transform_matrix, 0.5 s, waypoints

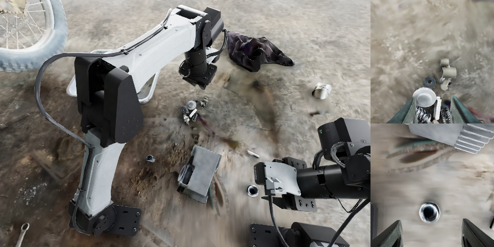R 123 -172 110, 0 50 -87, 100 3 2, 54. L 440 17 97, 15 -9 -98, -41 -91 2, 33. Camera 52 -2 562, 44 10 -89, 11 -99 -5
right matrix: -0.038 0.999 -0.004 0.123 0.865 0.035 0.501 -0.172 0.501 0.015 -0.865 0.110; gripper: 0.054
left matrix: 0.898 -0.414 0.152 0.440 -0.405 -0.910 -0.086 0.017 0.174 0.016 -0.985 0.097; gripper: 0.033

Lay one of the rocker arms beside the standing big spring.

right matrix: -0.038 0.999 -0.004 0.123 0.865 0.035 0.501 -0.172 0.501 0.016 -0.865 0.110
left matrix: 0.897 -0.415 0.152 0.432 -0.410 -0.910 -0.063 -0.007 0.164 -0.006 -0.986 0.072; gripper: 0.032
